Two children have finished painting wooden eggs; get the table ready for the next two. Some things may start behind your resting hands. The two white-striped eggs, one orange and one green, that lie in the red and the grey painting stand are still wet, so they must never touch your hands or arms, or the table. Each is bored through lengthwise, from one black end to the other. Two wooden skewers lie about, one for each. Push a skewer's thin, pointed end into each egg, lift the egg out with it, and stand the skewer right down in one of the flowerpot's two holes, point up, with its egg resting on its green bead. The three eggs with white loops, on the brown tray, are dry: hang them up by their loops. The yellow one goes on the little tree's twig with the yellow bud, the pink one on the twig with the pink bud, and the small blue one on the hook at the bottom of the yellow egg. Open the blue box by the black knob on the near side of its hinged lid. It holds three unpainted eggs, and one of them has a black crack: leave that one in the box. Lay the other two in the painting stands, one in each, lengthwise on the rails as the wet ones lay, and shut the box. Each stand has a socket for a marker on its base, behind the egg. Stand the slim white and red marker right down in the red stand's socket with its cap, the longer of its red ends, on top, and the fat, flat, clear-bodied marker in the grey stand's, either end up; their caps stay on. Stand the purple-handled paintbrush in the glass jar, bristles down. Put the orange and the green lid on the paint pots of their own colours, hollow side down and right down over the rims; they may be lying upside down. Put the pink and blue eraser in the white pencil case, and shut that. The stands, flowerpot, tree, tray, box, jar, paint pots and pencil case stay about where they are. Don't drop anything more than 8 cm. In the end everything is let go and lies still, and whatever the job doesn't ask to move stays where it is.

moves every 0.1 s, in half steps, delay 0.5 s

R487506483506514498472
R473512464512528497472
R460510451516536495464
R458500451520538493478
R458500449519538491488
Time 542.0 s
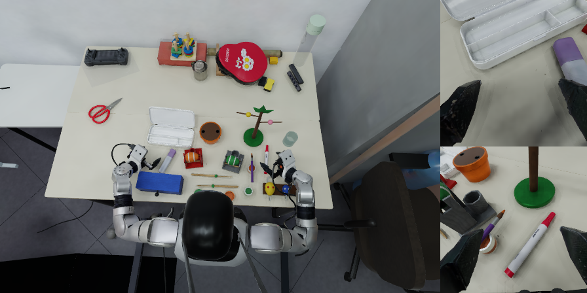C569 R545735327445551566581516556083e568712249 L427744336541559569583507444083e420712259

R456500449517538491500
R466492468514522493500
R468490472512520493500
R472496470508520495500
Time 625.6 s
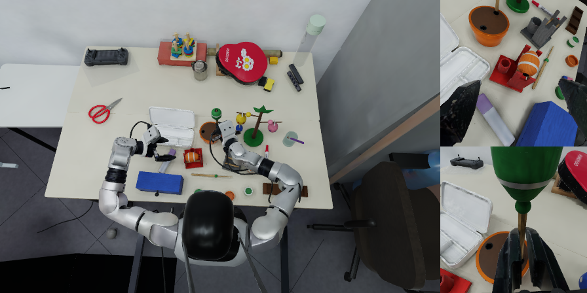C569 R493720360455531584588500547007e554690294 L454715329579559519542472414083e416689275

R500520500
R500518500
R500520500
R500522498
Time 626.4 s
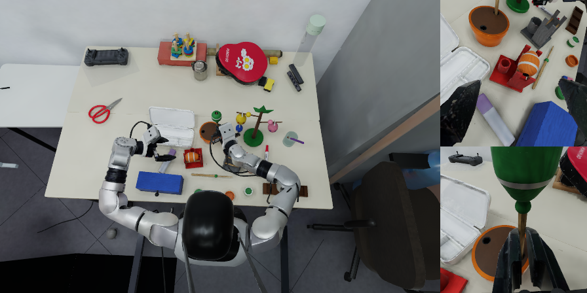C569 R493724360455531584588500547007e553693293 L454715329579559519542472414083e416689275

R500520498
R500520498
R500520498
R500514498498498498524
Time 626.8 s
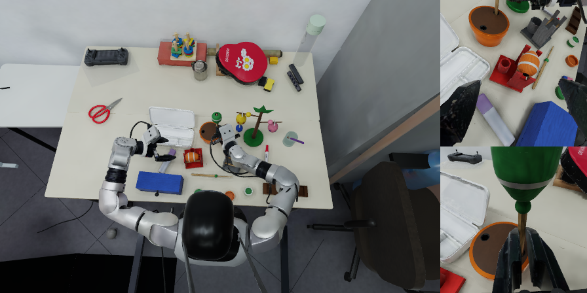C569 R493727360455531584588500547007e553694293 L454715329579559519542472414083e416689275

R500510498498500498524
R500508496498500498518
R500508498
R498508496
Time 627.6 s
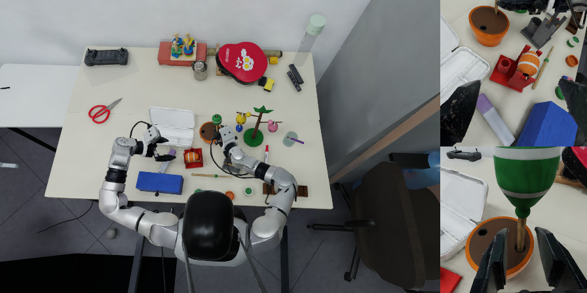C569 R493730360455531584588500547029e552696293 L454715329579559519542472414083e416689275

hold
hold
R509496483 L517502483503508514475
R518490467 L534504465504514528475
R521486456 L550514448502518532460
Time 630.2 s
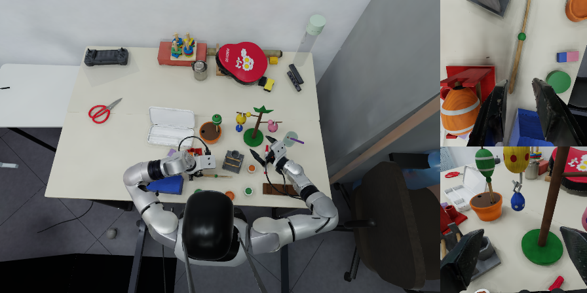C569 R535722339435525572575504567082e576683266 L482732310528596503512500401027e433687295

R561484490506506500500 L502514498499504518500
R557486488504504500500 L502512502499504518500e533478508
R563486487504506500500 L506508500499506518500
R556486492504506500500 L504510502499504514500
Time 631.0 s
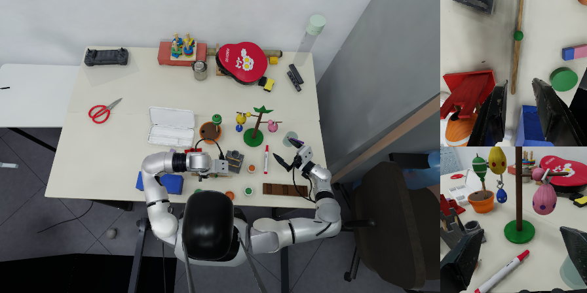C569 R556717334432521570572502569082e577682263 L486736310502600503501503400027e448680303

R520494499 L504512500499504514500
R512490501 L508510503499508520500
R510498499 L511510507502510526500e566474497
R510502497 L503506512503504520500e552472494
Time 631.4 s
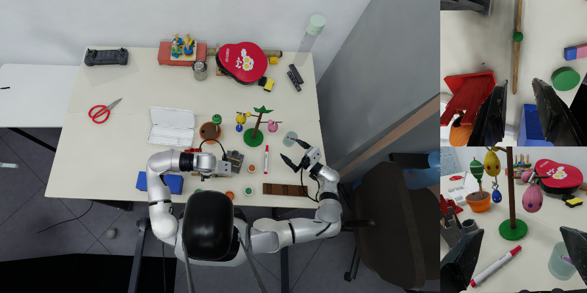C569 R561716333432519571573501569082e577683262 L487737310496600503499503400027e453678303

R510502497 L497506508503500512500
R510502497 L492506503498498506500
R508502497 L496504502
R506500498 L496502504
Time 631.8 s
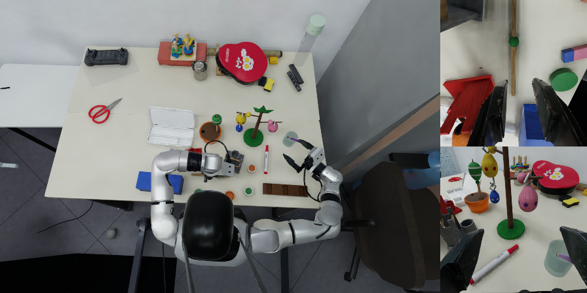C569 R563715333433518572573501568082e577685261 L488739309489599502494502400027e459675304

R504500498 L498500506
L498498506
hold
hold
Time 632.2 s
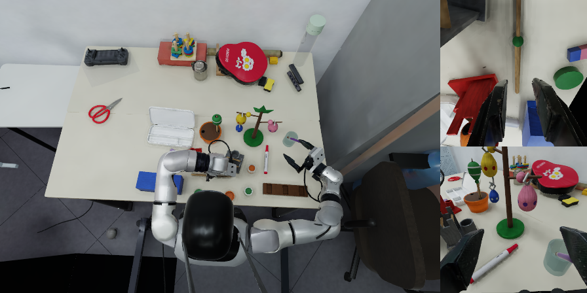C569 R564715332433519572573501568082e577685261 L489739310483598503493502400027e464672303

hold
hold
L498520500502498498492
L498538500502498498492
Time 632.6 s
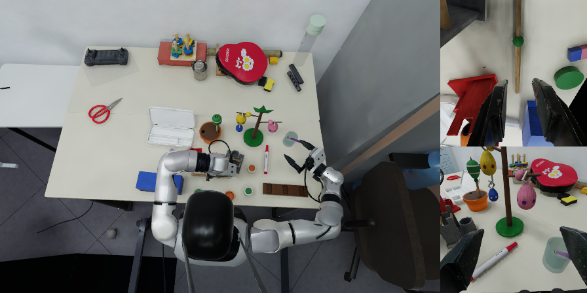C569 R564716332433519572574501568082e577684261 L489739310482598503493502400027e464672303

L496552498500498498495
L498550498
L496542498e506512502
L496532502e508502499
L496522498
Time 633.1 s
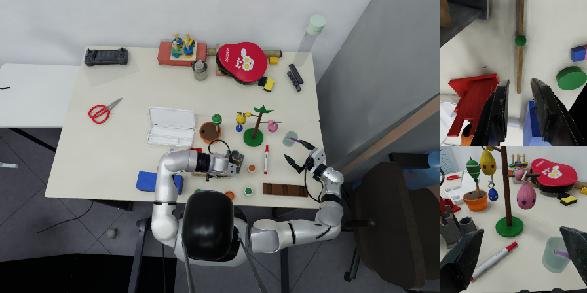C569 R564716332434520572574501568082e577684261 L488742311482598504494503400019e464674303

L498516496
L498510496498498500482
L498506494498498500482
L498504494498498500494
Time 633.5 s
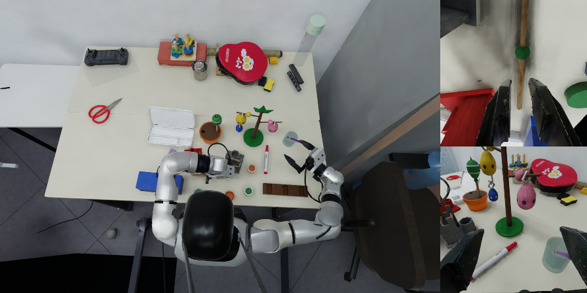C569 R564716332434519572574501568082e577684261 L488749311483598505493504400019e464678304

L498504494498500500494
L500504494498500500494
L500486494
L498468494
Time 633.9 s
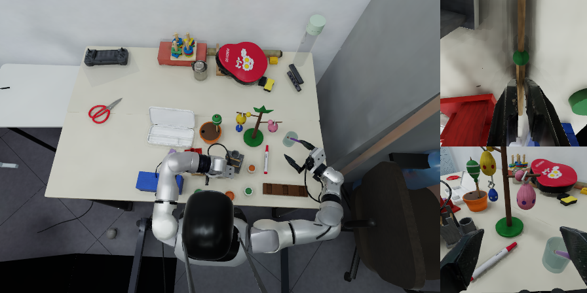C569 R564716332434519572574501568082e577684261 L487751312483598505494504400007e465678304

L500454494
L504448498
L504466496e501464492
L502482498e504476494
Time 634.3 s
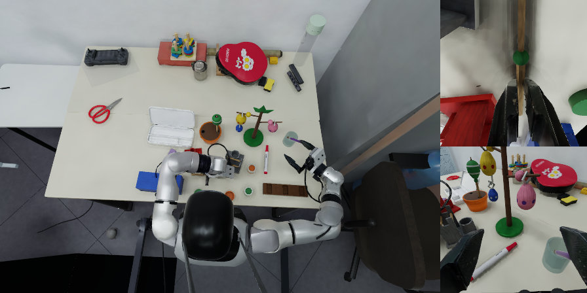C569 R564716332434519572574501568082e577684261 L487751312483598505494504400007e465677304

L500496498
hold
hold
L500496502
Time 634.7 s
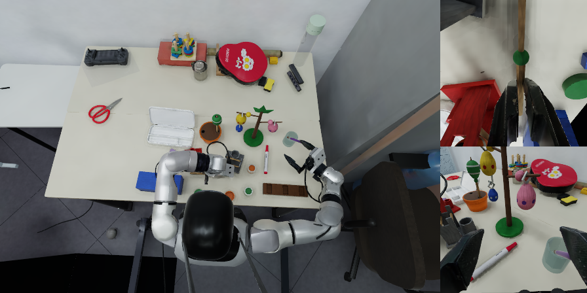C569 R564715332434519572574501568082e577684261 L487744311483598505494504400007e464673303

L500496502
hold
hold
hold
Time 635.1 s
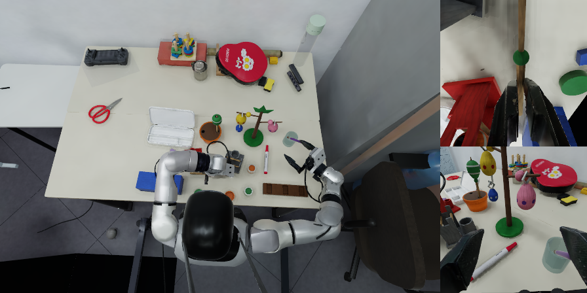C569 R564715332434519572574501568082e577684261 L487743311483598504494503400007e464671303

L468476502498502502494
L436452503496504504494
L418448504496506506494
L419462496493506509494
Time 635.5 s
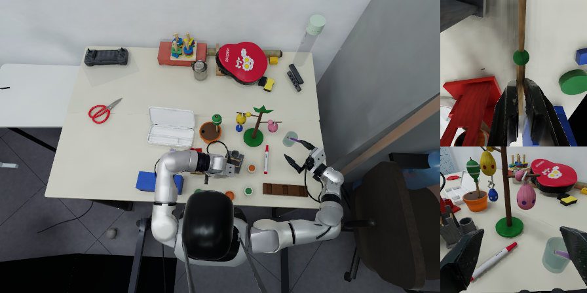C569 R564715332434519572574501568082e577684261 L487743311483598505494504400007e463670302

L446480496495506508494
L442486498495504508494
L434486499494502506494
L438488500496500506494
L438492498496500504494
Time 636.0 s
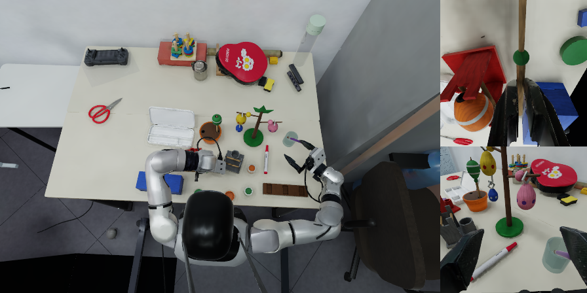C569 R564715332434519572574501568082e577684261 L477735312481598503494501400007e456663300

L432494497496500504494
L434494501
L432500501496500504494
L426502503498496502494
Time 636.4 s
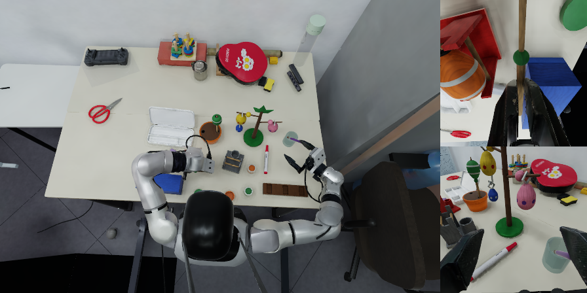C569 R564715332434519572574501568082e577684261 L466731311478597500494498400007e447659296

L428502503
L428506509500496500494
L429508517500494498494e450528468
L435506521502494498494e454532471
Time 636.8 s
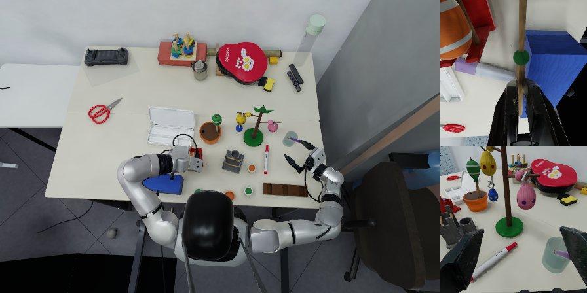C569 R564715332434519572574501568082e577684261 L455730311477597498495496400007e439657291

L452506534508494501494
L471502544510494503494
L479504544510492501494
L483504537508492501494
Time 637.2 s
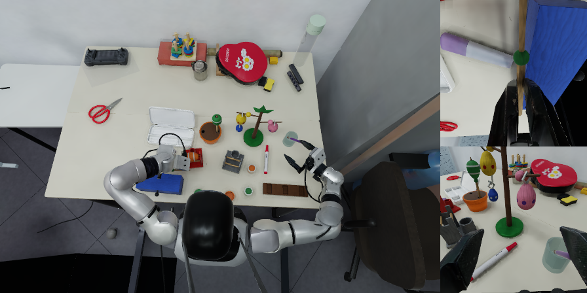C569 R564715332434519572574501568082e577684261 L443730312479598496500496400007e431658286

L486504531508494501494
L492502523506496502494
L503502516
L513500509
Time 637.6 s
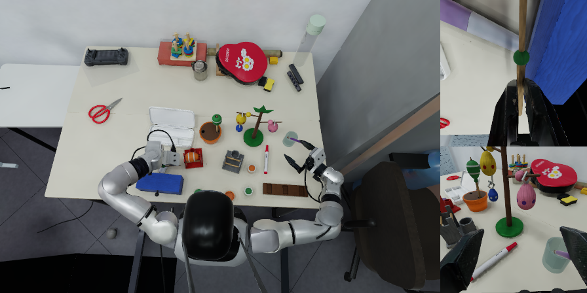C569 R564715332434519572574501568082e577684261 L435731316479598497506498400007e426662283

L517502507
L516500505e503508510
L516502505e503510508
L510500505
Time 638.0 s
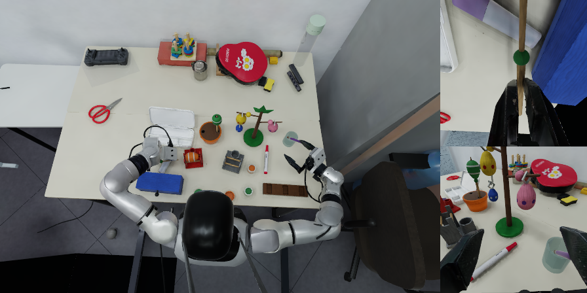C569 R564715332434519572574501568082e577684261 L433732320479598500510502400007e427663285

L504498506
L502500504
hold
hold
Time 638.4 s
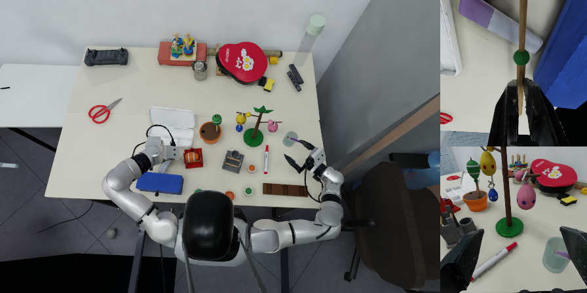C569 R564715332434519572574501568082e577684261 L435732321479598500510502401007e428663286

hold
hold
hold
hold
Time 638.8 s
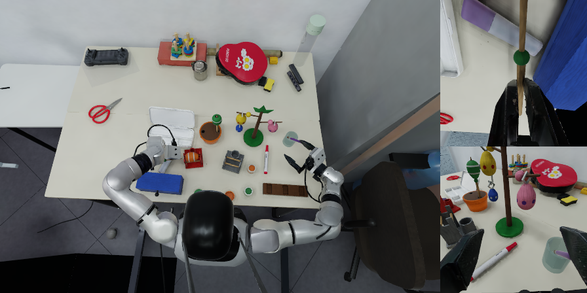C569 R564715332434519572574501568082e577684261 L436732321479598500510502401007e428664286

L506500502
L512500501500496500494
L512502499
L514502499
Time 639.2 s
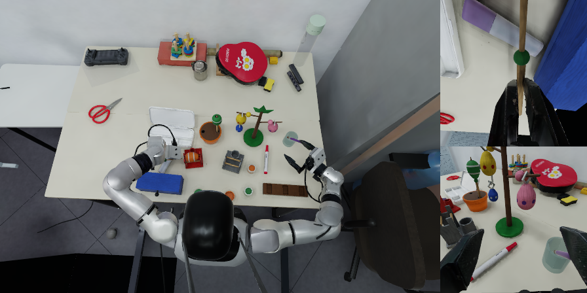C569 R564715332434519572574501568082e577684261 L436732322479598501510503400007e428664287

L516500501
L512500499
L512500499
L512500499
L510502499
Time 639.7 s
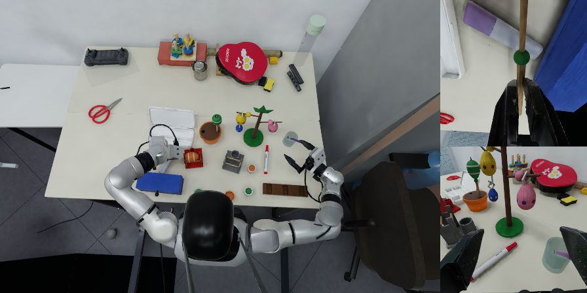C569 R564715332434519572574501568082e577684261 L438732322478598500511502401007e429664288

L506502500
hold
hold
hold
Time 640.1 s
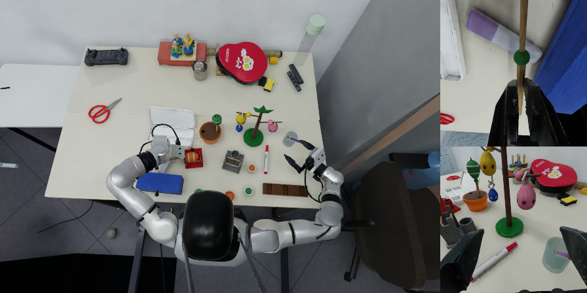C569 R564715332434519572574501568082e577684261 L440732322478598500511503401007e430664289

L518500501
L534500504
L544500505
L544498505502496498494
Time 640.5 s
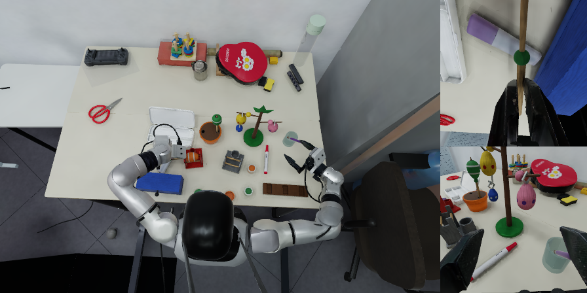C569 R564715332434519572574501568082e577684261 L441732322479598500511502401007e431664290

L544498503
L544498503
L528498504
L510486501
L500474500
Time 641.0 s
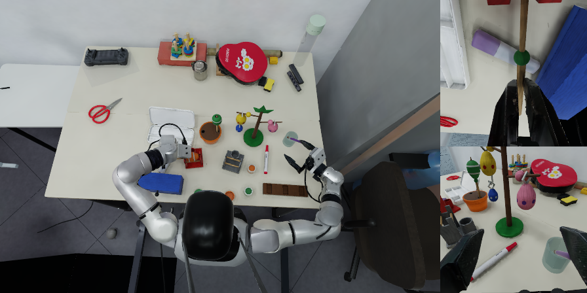C569 R564715332434519572574501568082e577684261 L447732323478598500510503401007e434664292

L498468500501500486494
L496470500502500474494
L496472500505502464494
L504472500505506462494
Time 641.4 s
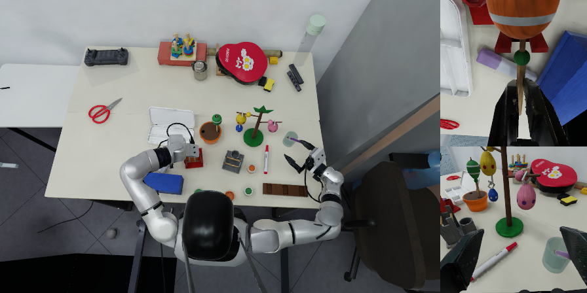C569 R564715332434519572574501568082e577684261 L453732323479598501512503401007e438664294

L506478502504506474494
L508486503503506488494
L506494504504506498494
L504494504
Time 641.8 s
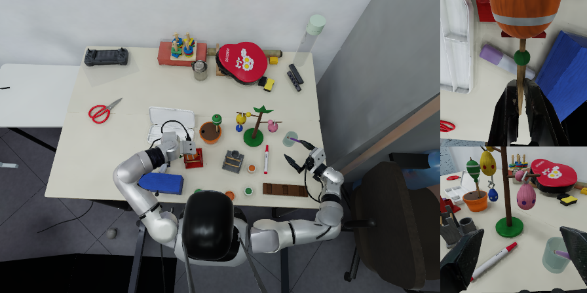C569 R564715332434519572574501568082e577684261 L452727323492600501515502401007e433663291

L504494504
L504494504
L502496502
hold
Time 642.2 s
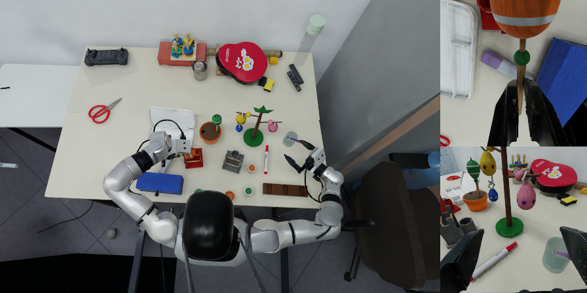C569 R564715332434519572574501568082e577684261 L452725323503600502514502401007e429663286

hold
hold
hold
L513496515503496486494
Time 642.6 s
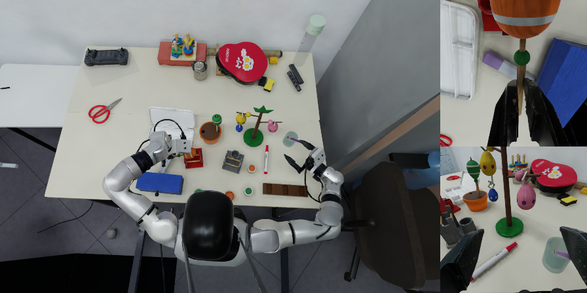C569 R564715332434519572574501568082e577684261 L452724323503600503513503401007e428663286

L526492530508494469494
L537488541509490457494
L539486543511490455494
L541482543513490455494
L541482543513488455494
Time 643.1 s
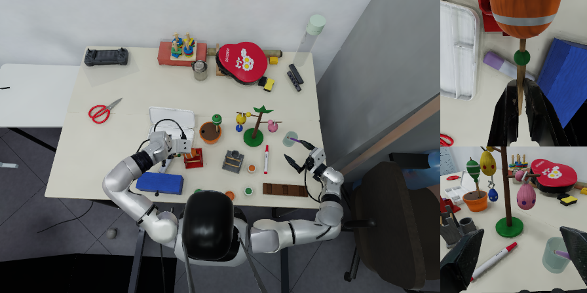C569 R564715332434519572574501568082e577684261 L453724324504600504513503401007e428663286

L539482543513488455494
L541480543515488455494
L541478543515490455494
L537478543515488455494
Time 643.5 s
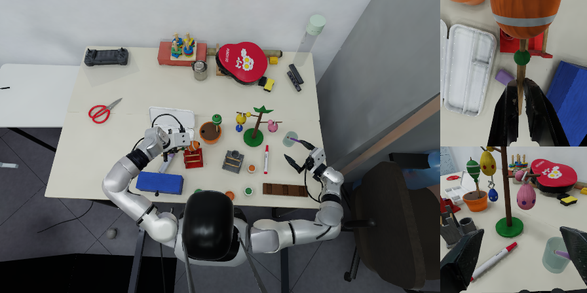C569 R564715332434519572574501568082e577684261 L458722330525596510518505402007e427666286

L537478543515490455494
L539476543517490453494
L539474543517490453494
L537474541515488453494
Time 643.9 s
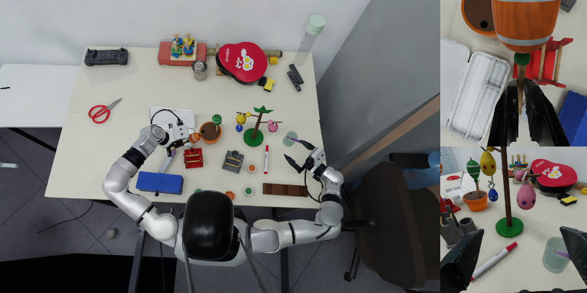C569 R564715332434519572574501568082e577684261 L464720337546587519526507404007e426669286

L535470542517488453494
L533470542517488453494
L533468544517488453494
L531468544517488453494
